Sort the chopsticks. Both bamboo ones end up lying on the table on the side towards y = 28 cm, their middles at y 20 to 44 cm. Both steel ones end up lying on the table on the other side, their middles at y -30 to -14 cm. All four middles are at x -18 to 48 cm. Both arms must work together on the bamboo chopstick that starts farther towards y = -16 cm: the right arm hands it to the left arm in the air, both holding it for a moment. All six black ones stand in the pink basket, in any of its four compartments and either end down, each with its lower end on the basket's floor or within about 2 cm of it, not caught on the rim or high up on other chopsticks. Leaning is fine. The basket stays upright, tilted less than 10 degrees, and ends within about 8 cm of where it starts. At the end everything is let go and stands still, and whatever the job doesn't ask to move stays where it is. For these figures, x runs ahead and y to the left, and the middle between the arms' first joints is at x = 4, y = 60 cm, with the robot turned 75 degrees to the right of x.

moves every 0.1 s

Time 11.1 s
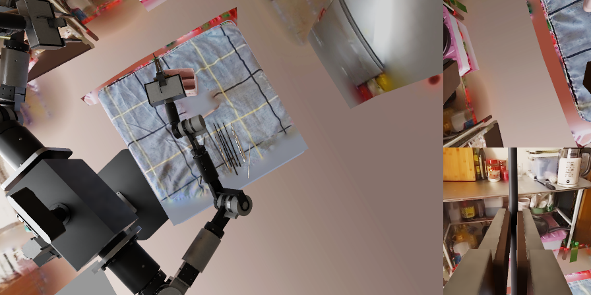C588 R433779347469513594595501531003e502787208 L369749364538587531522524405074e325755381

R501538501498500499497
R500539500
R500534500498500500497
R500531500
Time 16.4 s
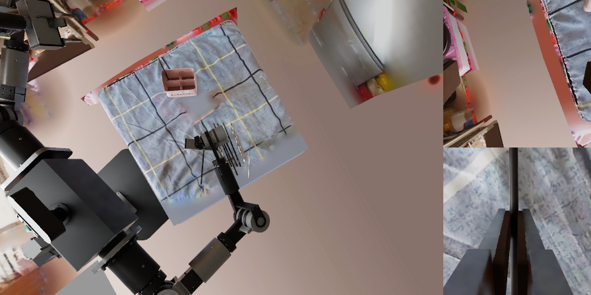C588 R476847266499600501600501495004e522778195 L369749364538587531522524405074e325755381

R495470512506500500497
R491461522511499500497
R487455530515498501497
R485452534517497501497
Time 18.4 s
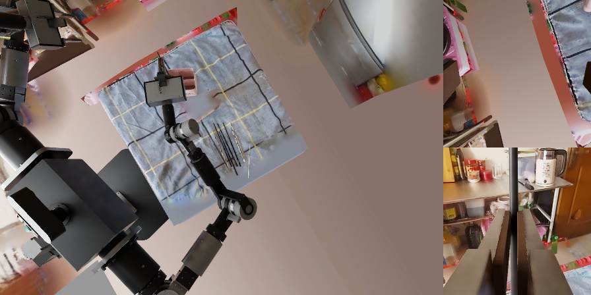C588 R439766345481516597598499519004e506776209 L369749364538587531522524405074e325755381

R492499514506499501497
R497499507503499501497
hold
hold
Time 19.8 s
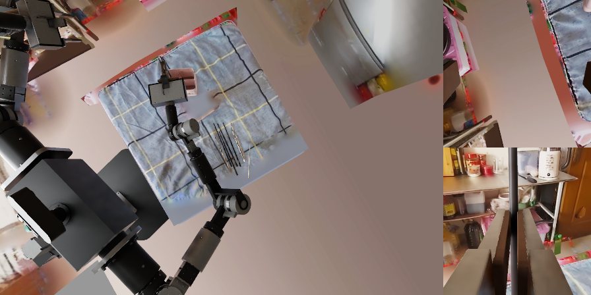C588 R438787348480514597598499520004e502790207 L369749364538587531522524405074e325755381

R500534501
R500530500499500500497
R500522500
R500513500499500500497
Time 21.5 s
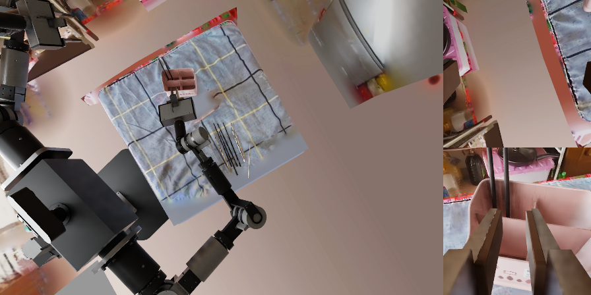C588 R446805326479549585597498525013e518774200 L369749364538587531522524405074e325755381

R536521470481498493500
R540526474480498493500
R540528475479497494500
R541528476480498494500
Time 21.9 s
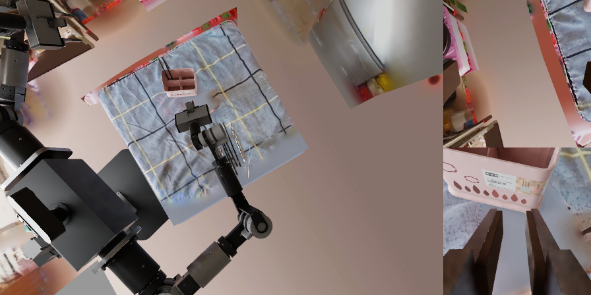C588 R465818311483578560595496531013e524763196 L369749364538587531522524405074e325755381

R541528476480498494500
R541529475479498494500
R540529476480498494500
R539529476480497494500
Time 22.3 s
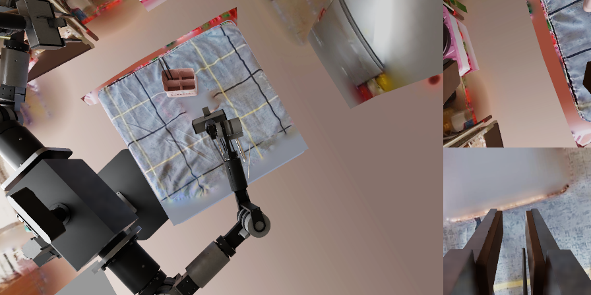C588 R484831300491595531593497536013e522760199 L369749364538587531522524405074e325755381

R539529476479497494500
R535526479481498494500
R532523481483499495500
R522516486489499497500
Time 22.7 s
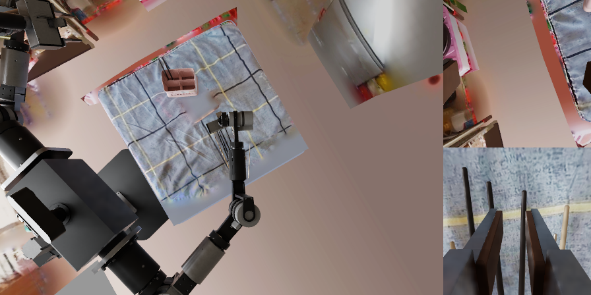C588 R500842291498600504592500540013e515760205 L369749364538587531522524405074e325755381

R511510492494499498500
R505505497497500499500
hold
hold
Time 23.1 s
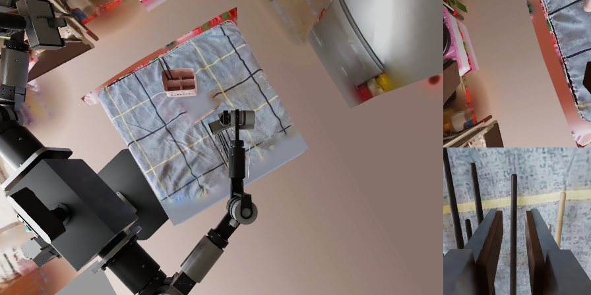C588 R502844289500600500592500540013e514761206 L369749364538587531522524405074e325755381

hold
R502504494
R504509488
R505511488
R505510489
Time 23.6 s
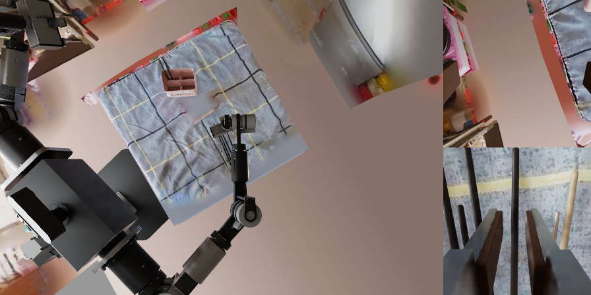C588 R503848285500600500592500540013e517762203 L369749364538587531522524405074e325755381

R503508493
R501506498
R500504500
R500503500
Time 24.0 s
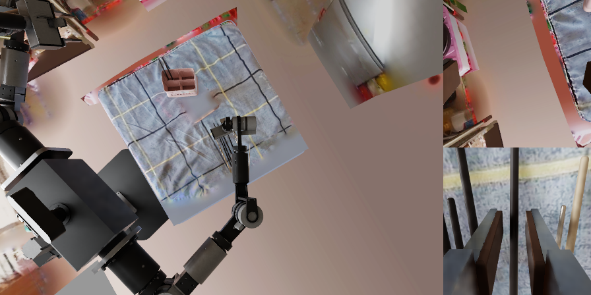C588 R504850284500600500592500540013e518764202 L369749364538587531522524405074e325755381

R500502500500500500486
R500501500500500500486
hold
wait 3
R500496500
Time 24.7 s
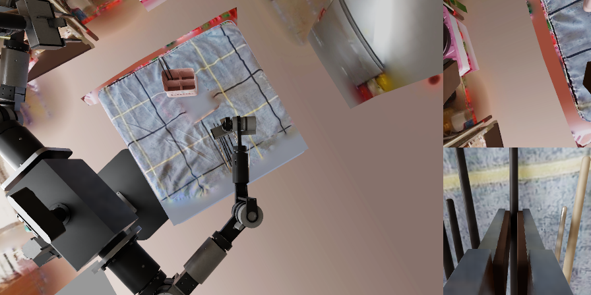C588 R504850284500600500592500540004e518764202 L369749364538587531522524405074e325755381

R500492500
R496480505503500501497
R492470509505500502497
R486462516510501503497
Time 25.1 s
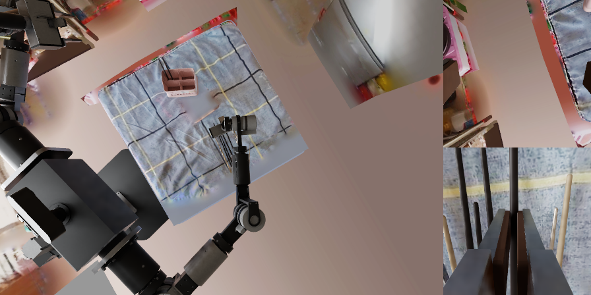C588 R500840287497600506592500540004e520760201 L369749364538587531522524405074e325755381

R479455524514501505497
R476452526515501506497
R475451528517501506497
R475451528517501506497
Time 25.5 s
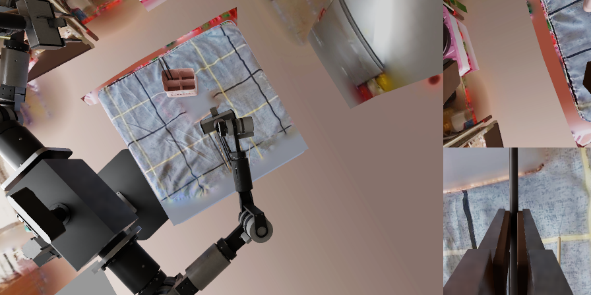C588 R489819299488594531592499538004e525755197 L369749364538587531522524405074e325755381

R474451528517501506497
R473451528517501506497
R474451527517501507497
R474451528517501507497
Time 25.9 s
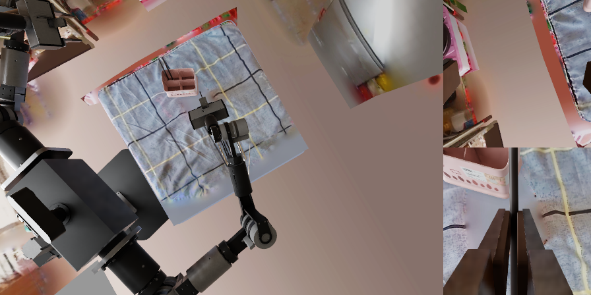C588 R477797312480581555593499536004e526753196 L369749364538587531522524405074e325755381

R473453528517501506497e499493502
R471458529518501506497e497497503
R472462529518501506497
R470469530518501507497
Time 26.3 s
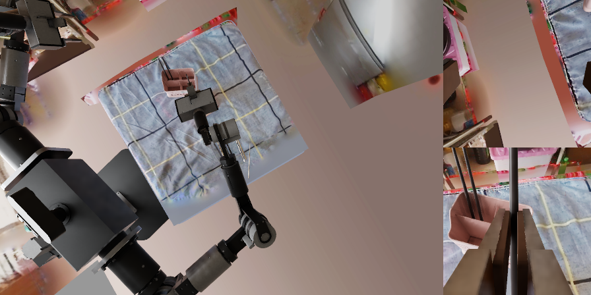C588 R465778326474559576594498534004e524754197 L369749364538587531522524405074e325755381

R468474532519501508497
R467480533520501508497
R466486533520501508497
R468490530519501507497
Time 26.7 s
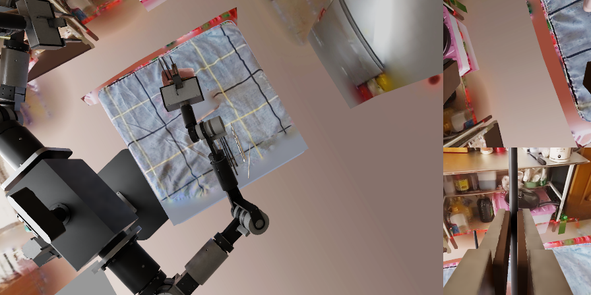C588 R450769341470529591595499532004e518765203 L369749364538587531522524405074e325755381

R471491527517501506497
R480495519511500505497
R488498511506500503497
R495499505503500501497
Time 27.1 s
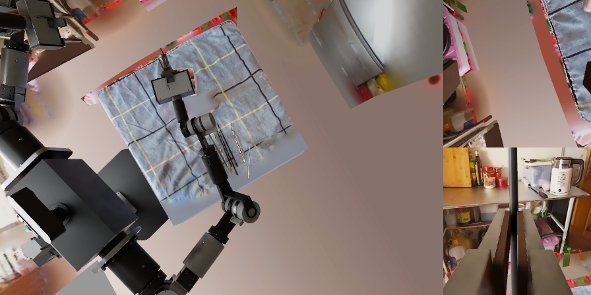C588 R443766348469512594595500531004e510774207 L369749364538587531522524405074e325755381

hold
hold
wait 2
R500505500
R500510500
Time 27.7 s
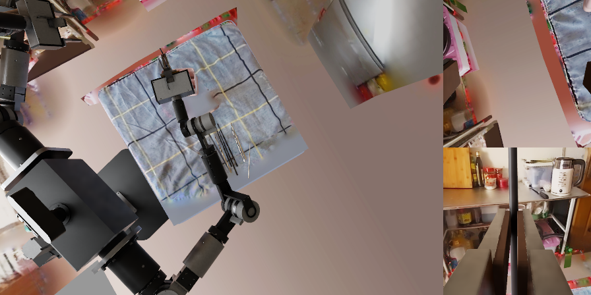C588 R442768348469512594595500531004e510776207 L369749364538587531522524405074e325755381

R500522500499501500497
R500531501498501500497
R499535501
R500537500498500500497
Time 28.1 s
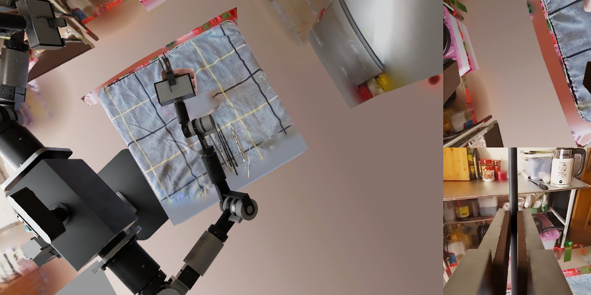C588 R443781348470514594595500530004e508783205 L369749364538587531522524405074e325755381

R499538500
R499538501498500500497
R500535500
R500530500
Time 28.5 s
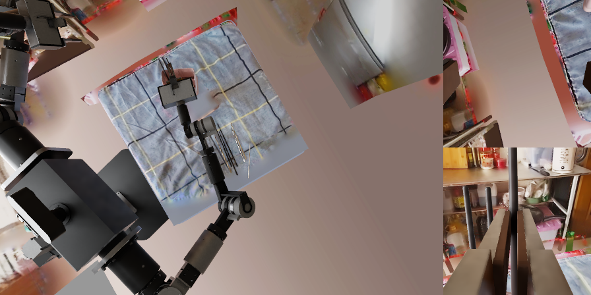C588 R443795348470516594595501530004e507788204 L369749364538587531522524405074e325755381

R499521501
R499513500499500500497
R500507500499500500517
R500502500499500500517
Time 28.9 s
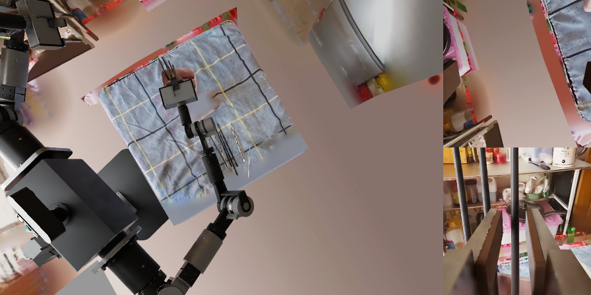C588 R443802349470517594595501530016e506791204 L369749364538587531522524405074e325755381

R499500500500500500506
hold
hold
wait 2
R503499492497500499500
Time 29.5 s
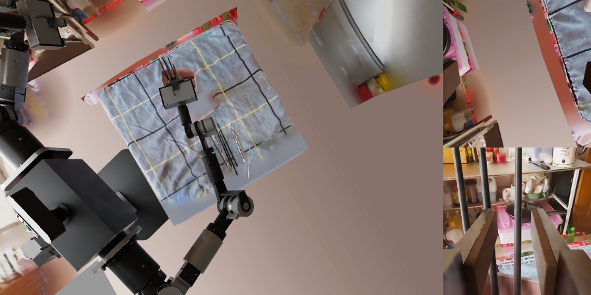C588 R443802349470517594595501530019e505791204 L369749364538587531522524405074e325755381

R505499483494500498500
R512499468489499496500
R517500456484498494500
R523505456481498492490
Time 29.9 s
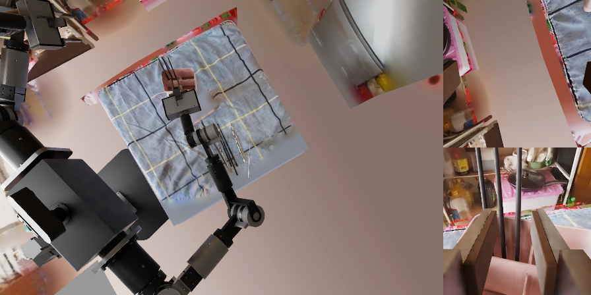C588 R447802335470536589595501532019e516784198 L369749364538587531522524405074e325755381

R526512458480499492490
R528520463479499491500
R530527467478498491500
R532530470478498491500
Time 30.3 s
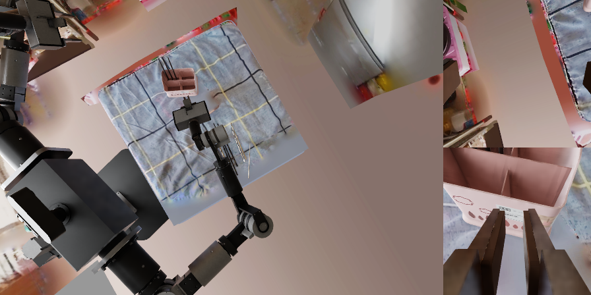C588 R461814316476571567594499535010e524768196 L369749364538587531522524405074e325755381

R533532471477498491500
R531532471477498492500
R531533471477499491500
R531533471477499491500
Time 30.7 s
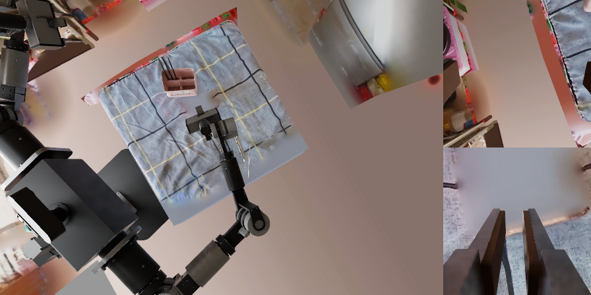C588 R476829302487593535593499537010e521762200 L369749364538587531522524405074e325755381

R531533472478498492500
R528531474479498492500
R526528475480498492500
R517519484487499495500
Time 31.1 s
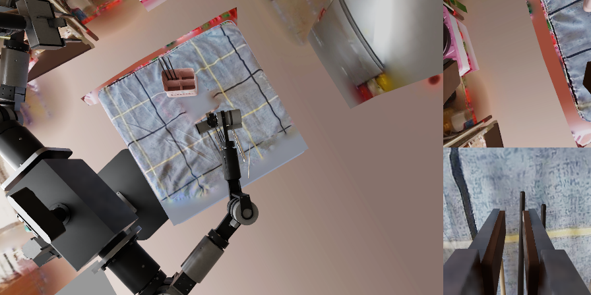C588 R487841291497600506592500540010e514760206 L369749364538587531522524405074e325755381

R509511491493500497500
R505506495496500499500
hold
hold
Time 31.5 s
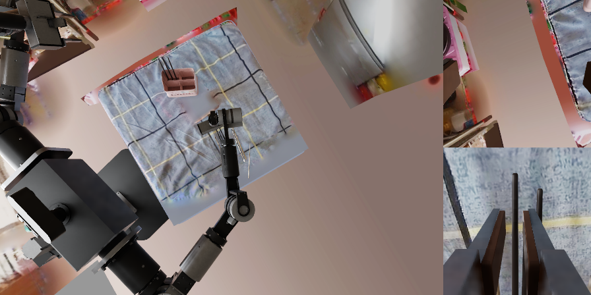C588 R490844289500600500592501540010e512761208 L369749364538587531522524405074e325755381

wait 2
R500504498500499499500
R501508496
R502510496
R502511496
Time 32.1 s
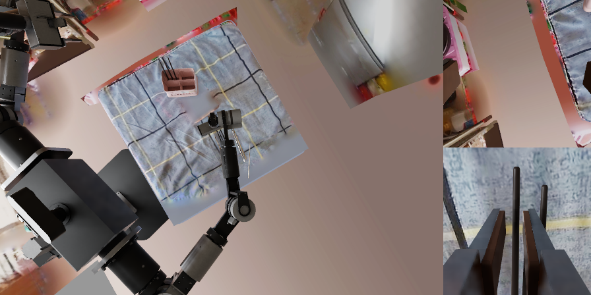C588 R490847287500600500591500541010e512762207 L369749364538587531522524405074e325755381

R501508497
R501506499
R500504500
R500503500
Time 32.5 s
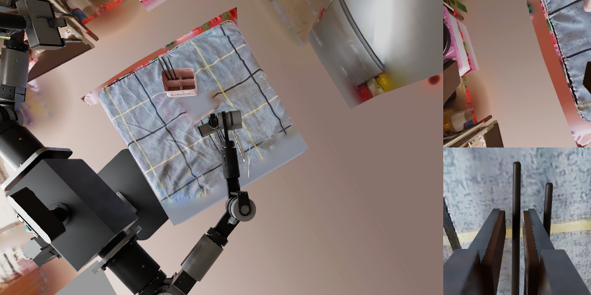C588 R490850287500600500591500541010e513764207 L369749364538587531522524405074e325755381

R500502500500499500490
R500501499500499500490
hold
hold
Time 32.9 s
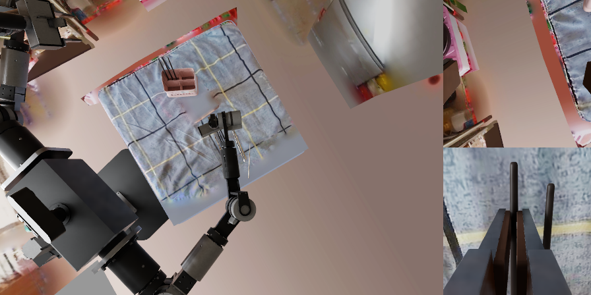C588 R490850287500600500591500542003e513764207 L369749364538587531522524405074e325755381

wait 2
R501496500
R500492500
R497481505503501501497
R495470509506501502497
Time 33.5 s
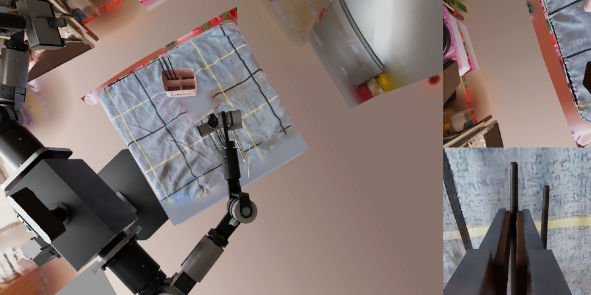C588 R489844288499600503591500541003e514761206 L369749364538587531522524405074e325755381

R492460516510501503497
R488453523514502504497
R485449526517502505497
R484448528518502506497
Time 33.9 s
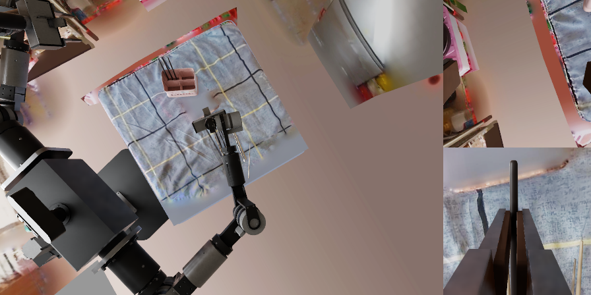C588 R483823299492596526592497538003e520754202 L369749364538587531522524405074e325755381

R484448528517503506497
R484447528517503505497
R484447528518502505497
R483447527518502506497
